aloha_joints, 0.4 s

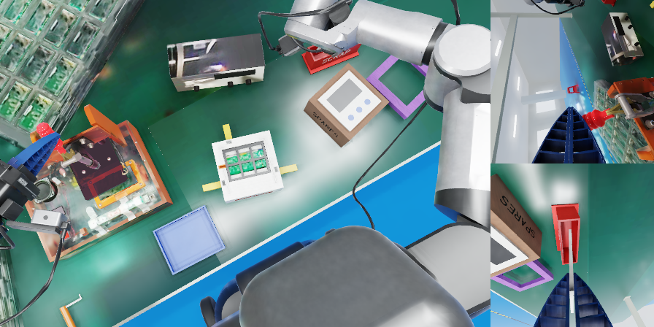R joints -76 -59 77 -71 113 -81 43, 476 -400 181, 9 -39 -92, 98 -10 14, 5. L joints -23 82 -18 -94 -25 -44 83, 471 219 408, 49 -83 -26, -13 23 -96, 0. Camera 179 2 1071, 14 -8 -99, -49 -87 0
[-0.407, 1.438, -0.320, -1.640, -0.434, -0.776, 1.443, 0.00, -1.323, -1.023, 1.346, -1.237, 1.972, -1.411, 0.747, 0.05]

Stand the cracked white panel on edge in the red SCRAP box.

[-0.407, 1.438, -0.320, -1.640, -0.434, -0.776, 1.443, 0.00, -1.301, -0.945, 1.451, -1.126, 1.957, -1.289, 0.758, 0.00]
